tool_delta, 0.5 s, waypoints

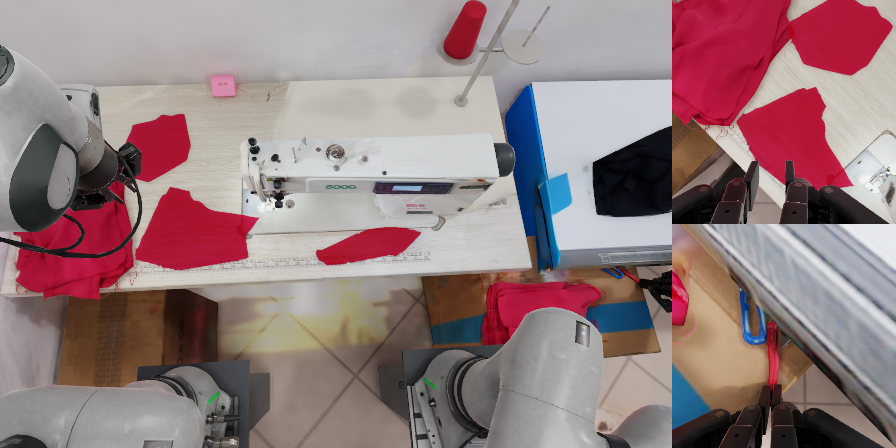R 855 1029 176, -30 90 32, 65 -6 76, 7. L -351 668 271, -8 99 6, 66 0 75, 26. Camera 926, 3 95 31, 100 -4 0

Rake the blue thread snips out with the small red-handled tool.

R494484494507502490493 L500500500500500500501
